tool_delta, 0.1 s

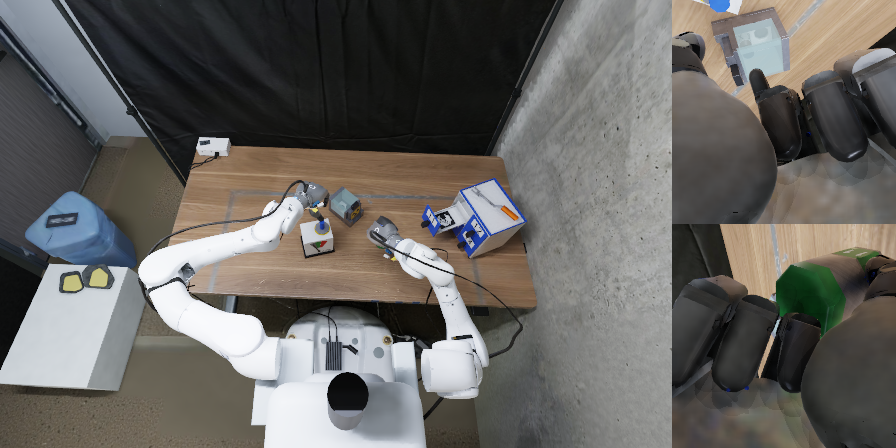R 181 1105 535, 41 83 37, 55 10 -83, 46, tips -62 -138 229, -59 -196 229, -27 -140 130, -8 -146 122, 9 -152 116. L -39 1063 618, 0 100 -1, 11 1 99, 43, tips -63 146 219, -64 199 219, -28 152 127, -8 157 118, 9 162 111. Camera 1314, 1 88 47, 100 -1 0

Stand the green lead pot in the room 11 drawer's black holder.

R553494463500504502454 L500500500500500500501t500501500i500499500
